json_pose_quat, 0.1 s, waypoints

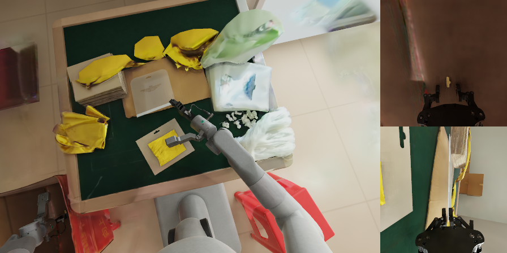R 526 -52 44, 80 51 -32, 27 17 95, 5. L 161 666 -253, 5 25 -97, 10 -96 -24, 35. Camera 284 -70 703, 19 -4 -98, -24 -97 -1
{"right": {"position": [0.526, -0.052, 0.044], "rotation": [0.281, 0.389, 0.712, 0.513], "gripper": 0.005}, "left": {"position": [0.161, 0.666, -0.253], "rotation": [0.125, -0.991, -0.045, -0.030], "gripper": 0.035}}

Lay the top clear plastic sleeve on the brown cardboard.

{"right": {"position": [0.526, -0.052, 0.041], "rotation": [0.258, 0.404, 0.743, 0.468], "gripper": 0.018}, "left": {"position": [0.164, 0.664, -0.215], "rotation": [0.120, -0.991, -0.045, -0.036], "gripper": 0.036}}
